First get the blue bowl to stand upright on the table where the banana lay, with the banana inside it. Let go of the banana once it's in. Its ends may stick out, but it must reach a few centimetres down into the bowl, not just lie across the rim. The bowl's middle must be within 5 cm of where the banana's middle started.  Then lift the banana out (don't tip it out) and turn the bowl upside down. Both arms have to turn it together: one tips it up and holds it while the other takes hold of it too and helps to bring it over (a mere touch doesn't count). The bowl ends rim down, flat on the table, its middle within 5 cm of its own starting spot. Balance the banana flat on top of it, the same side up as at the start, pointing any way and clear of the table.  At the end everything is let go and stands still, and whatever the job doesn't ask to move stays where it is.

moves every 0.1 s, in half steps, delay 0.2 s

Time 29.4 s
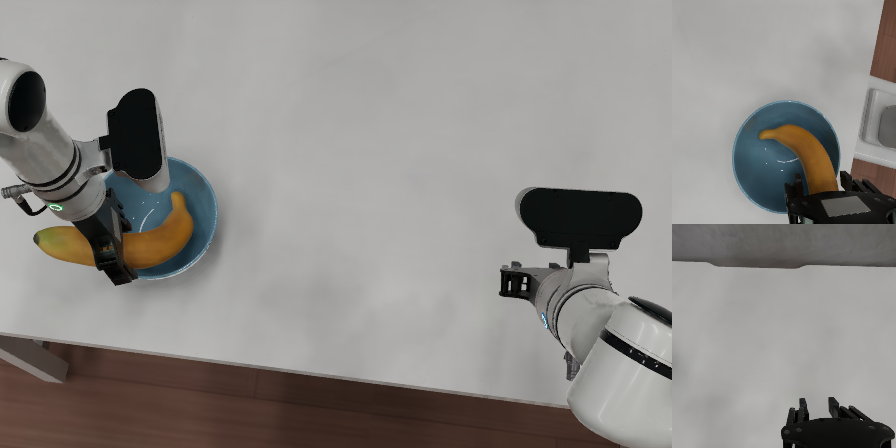C572 R547732315502590543600500496031e592661253 L439753326511599490519488403053e412643293

hold
L500502498500500500460
L498502498500500500460
L500500500500500500460
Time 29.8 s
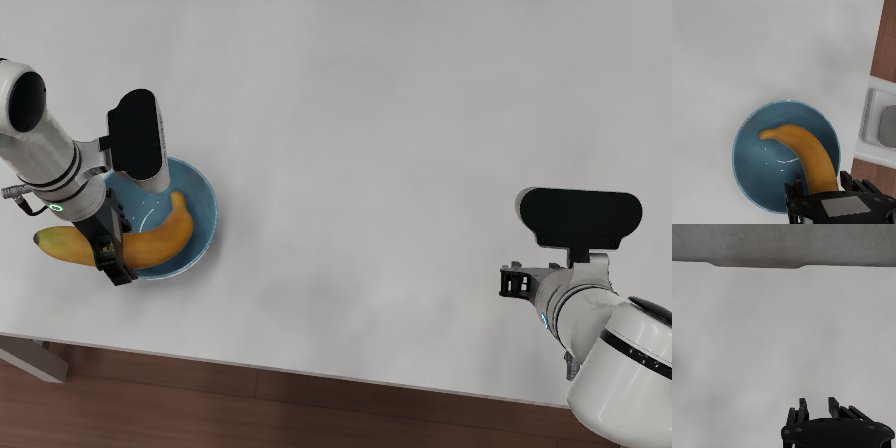C572 R547732315502590543600500496031e592661253 L439754326511599490519488402040e412643293

L500500500500500500464
L498500500500500500465
L500500500500500500465
hold
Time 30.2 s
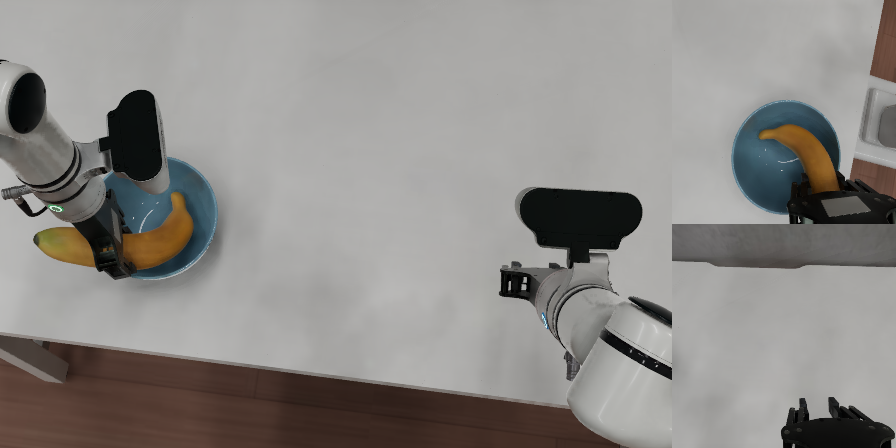C572 R547732315502590543600500496031e592661253 L438754326511599490519488402036e410643292

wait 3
L502486498507492495490
L503472496515484488490
L511460495524480479490
L528454495529474474490
L563470501525478475490
L590490509520484480490
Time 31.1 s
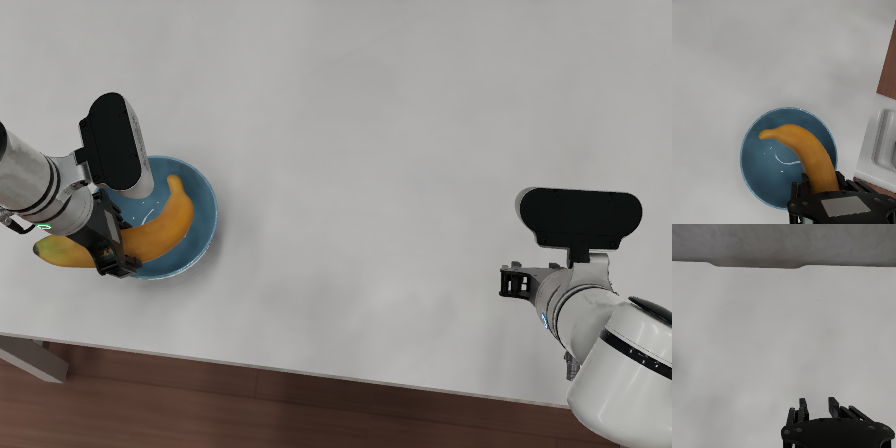C572 R547732315502590543600500496031e592661253 L441748326522597505532498405036e399638288

L613504517518488482490
L627510517516492482490
L629518515514494482490
L623524516514494484490
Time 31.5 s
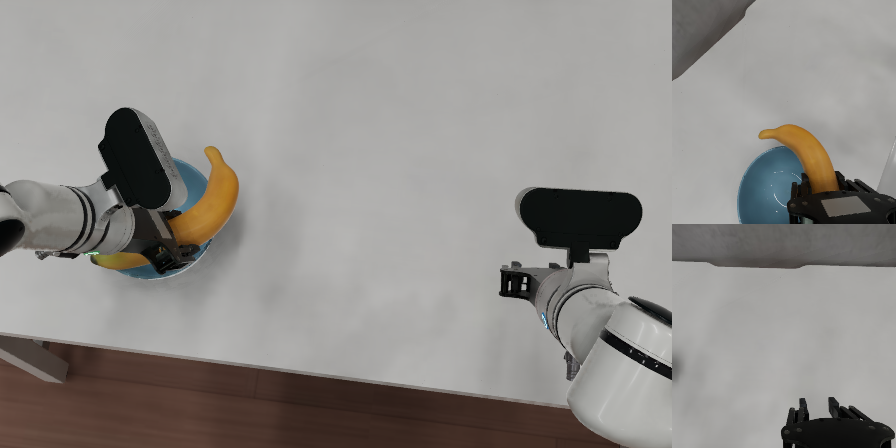C572 R547732315502590543600500496031e592661253 L459747330533591524547506412036e397638285

L600550512510492485490
L579572507509490487490
L549582502505492491490e552592462
L536578498501494494490
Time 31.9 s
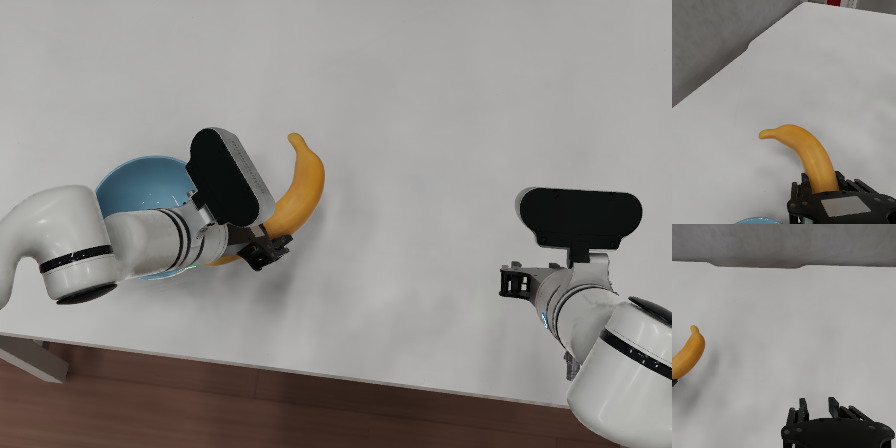C572 R547732315502590543600500496031e592661253 L481754334541584535553509416035e406654285

L514560502500494496490
L508540501
L500524502
L502512502
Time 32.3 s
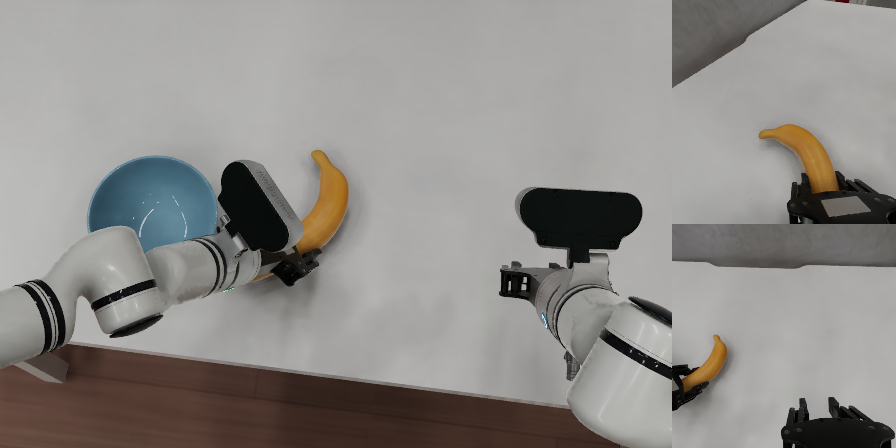C572 R547732315502590543600500496031e592661253 L487768334543582538556508418035e415667280

L502504502
L498504498
L498504498
L498504498
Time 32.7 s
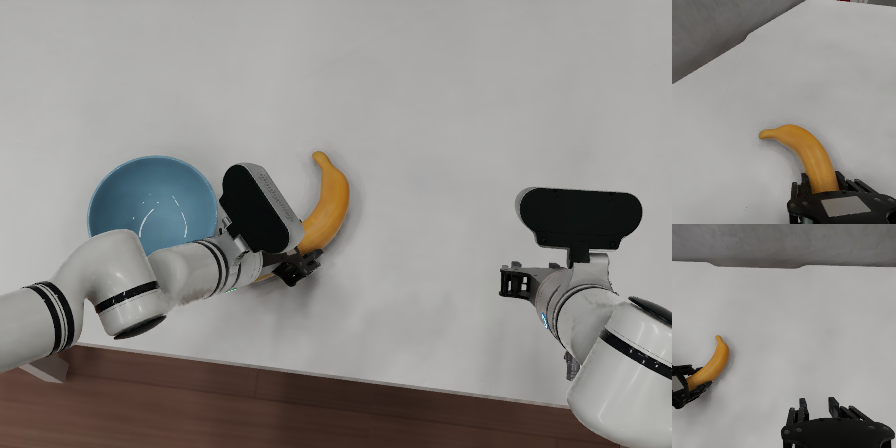C572 R547732315502590543600500496031e592661253 L488770334544582538556508418035e417668280

L498504498
L498504496
L498504496
L498504496
L496504497500500502515
L496504498500500502515
L498504498498500500512
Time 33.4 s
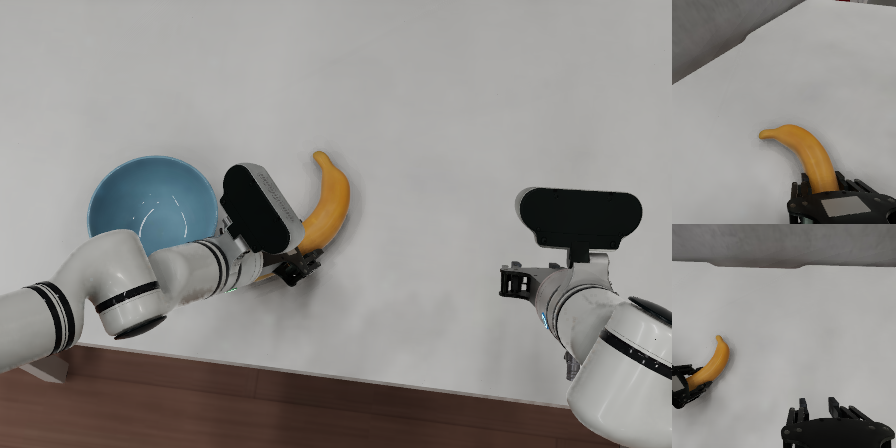C572 R547732315502590543600500496031e592661253 L488770335544581538556509418036e417668280

hold
L500496504
L498496504
L498496504
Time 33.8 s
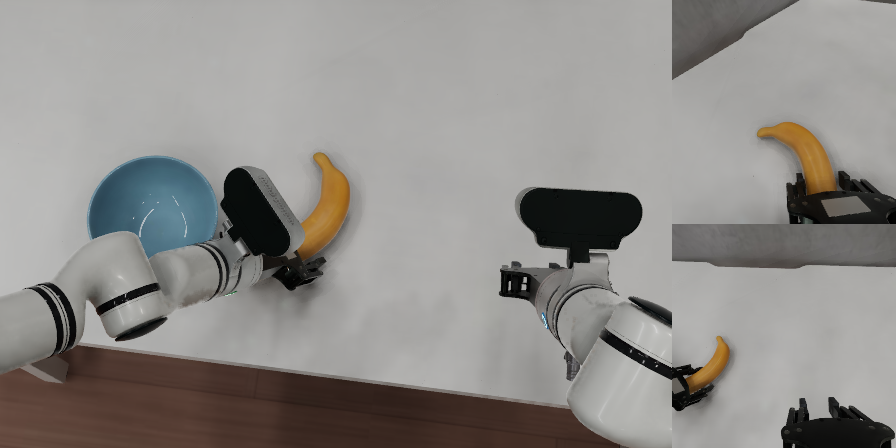C572 R547732315502590543600500496031e592661253 L488771334543582537556508417048e418668280

L497498504
L497498504
L485476494502500500500
L470452483504498500500
L442424473510494497500
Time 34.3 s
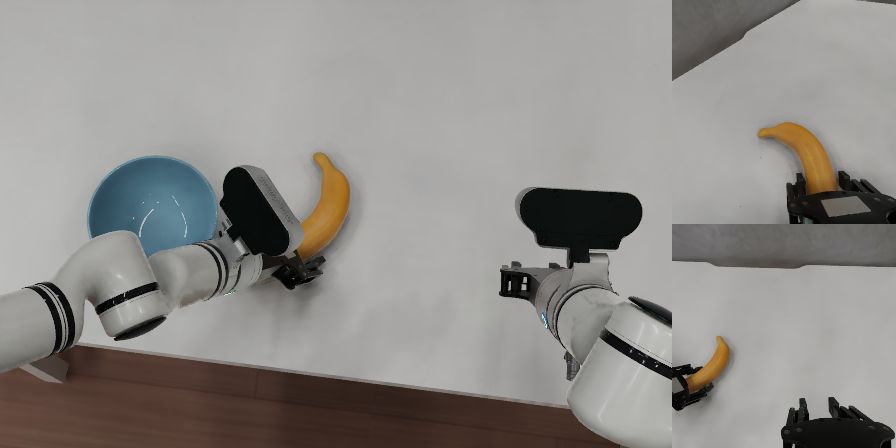C572 R547732315502590543600500496031e592661253 L487770333544582537556508417048e415668278

L423404463513494492500
L402418457517492490500
L392438456521490489500e411492347
L394474454521488489500e445498341
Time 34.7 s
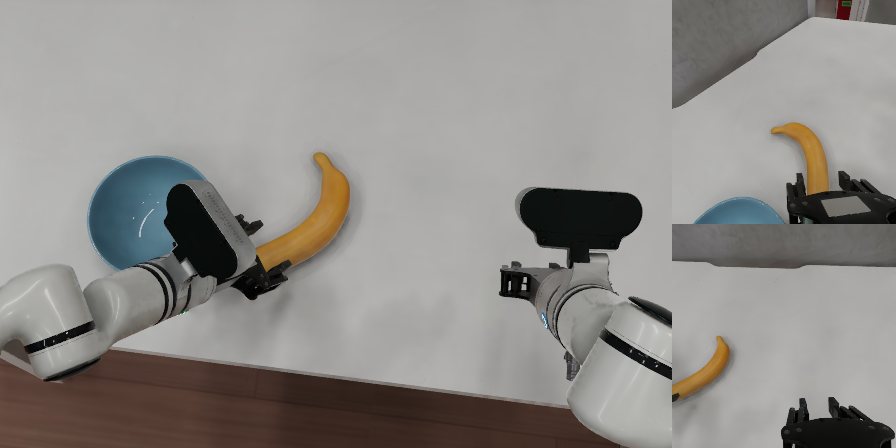C572 R547732315502590543600500496031e592661253 L476754328545577545558513420048e398666265

L399498460519486488500
L426508467513492492500
L449508480508496497500
L479500494
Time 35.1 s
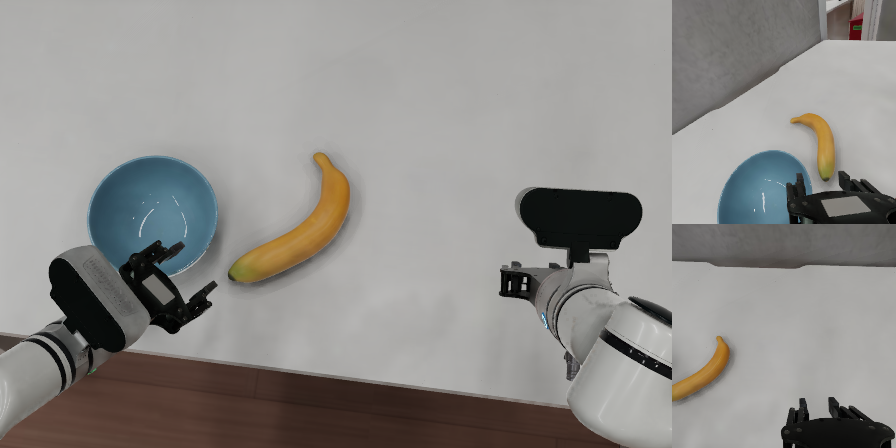C572 R547732315502590543600500496031e592661253 L456749319547566559564520426048e387665239

L490500499
L498498502
hold
hold
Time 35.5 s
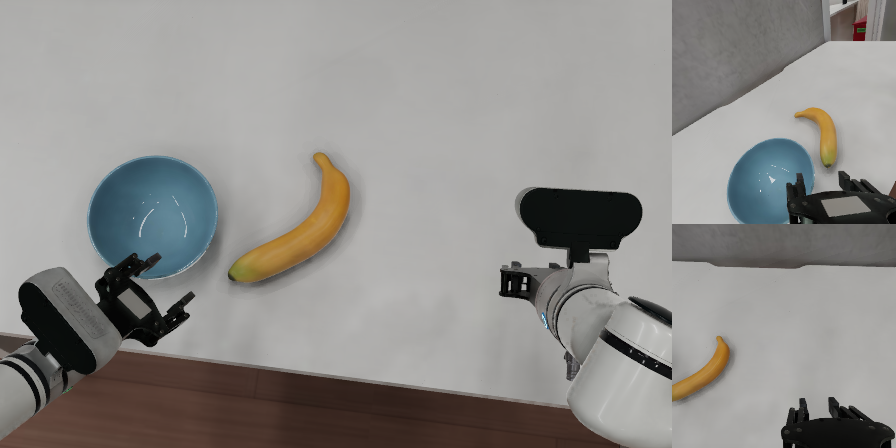C572 R547732315502590543600500496031e592661253 L452749318547564561566521427048e386664234

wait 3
L503506510502500500483
L510512515502500500483
L521520526500500498489
L528528533
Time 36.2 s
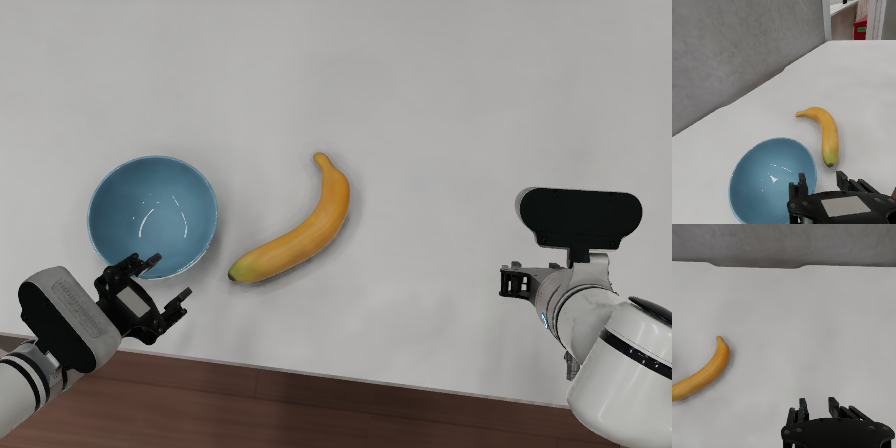C572 R547732315502590543600500496031e592661253 L452750319547563561565522427039e387665235

L528528533
L527526527
L520516520
L515510510
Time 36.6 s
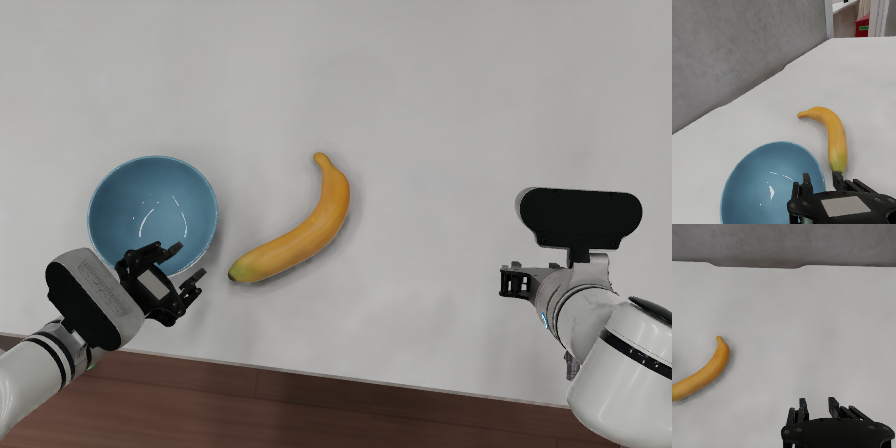C572 R547732315502590543600500496031e592661253 L456756325547563561565522427032e391669240

L509504505
L504502502
L504500500
L504500500
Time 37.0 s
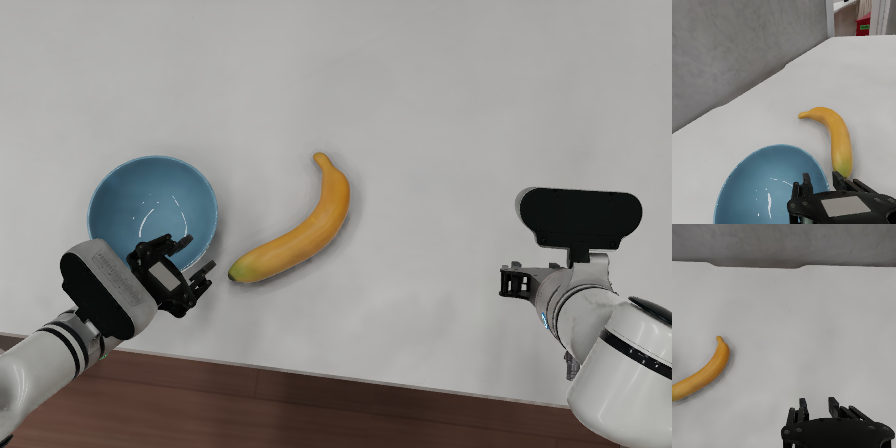C572 R547732315502590543600500496031e592661253 L458758327547563561565522427032e393671243

L504500500
L504500500
L504500498
L504500498
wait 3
L502500500500498498474
L502500500500498498474
L500500500502500500485
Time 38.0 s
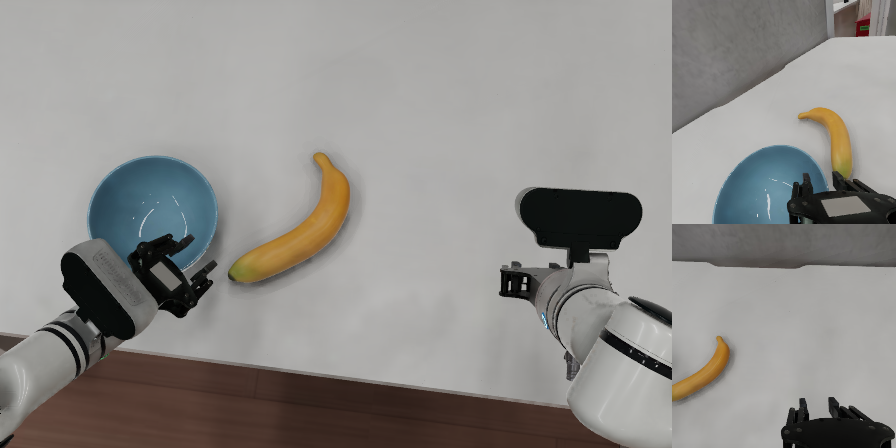C572 R547732315502590543600500496031e592661253 L459758327548563561566521427027e393671243

hold
hold
hold
hold
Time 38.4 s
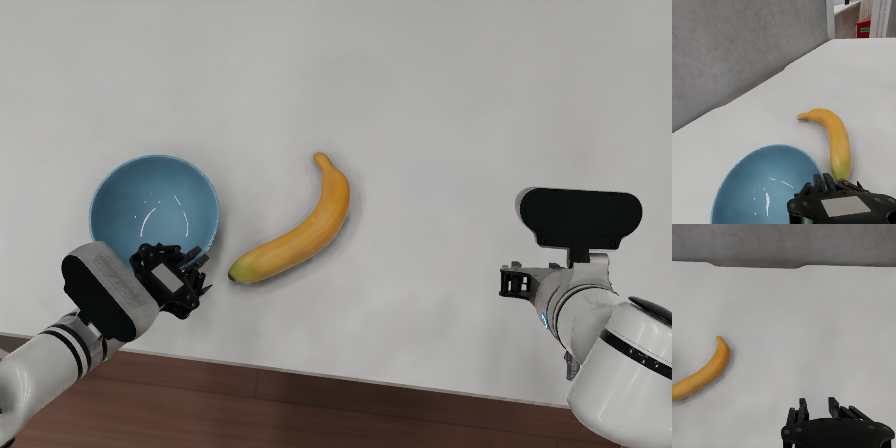C572 R547732315502590543600500496031e592661253 L459758327548562562566521428006e394672242

L498500502500500500507
hold
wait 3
L506480499491490493490
L512460501482482484495
